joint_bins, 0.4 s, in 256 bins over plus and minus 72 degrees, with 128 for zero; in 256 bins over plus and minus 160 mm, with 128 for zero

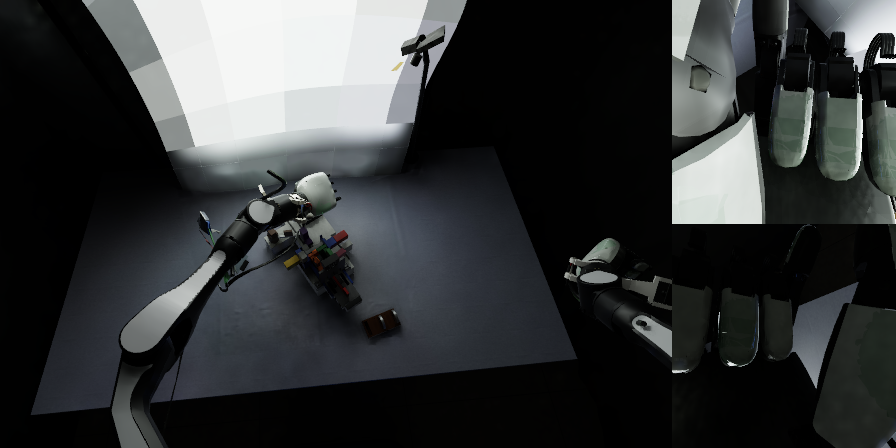R joints -68 -20 54 -56 -25 -16, 264 -602 226, -49 -26 -83, -85 37 39, 28, tips 51 102 65, 57 51 71, 21 75 0, 32 74 -16, 44 72 -32. L joints 15 -93 108 116 -26 -11, 614 33 119, 1 -1 -100, 47 -88 2, 28, tips 37 -99 67, 39 -50 74, 15 -76 5, 31 -74 -7, 46 -73 -20. Camera 135 9 953, 45 -5 -89, -11 -99 0

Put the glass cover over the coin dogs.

128 128 128 128 128 128 90 128 128 128 128 128 128 128 128 128 128 128 128 128 128 128 127 135 121 132 129 119 88 128 128 128 128 128 128 128 128 128 128 128 128 128 128 128
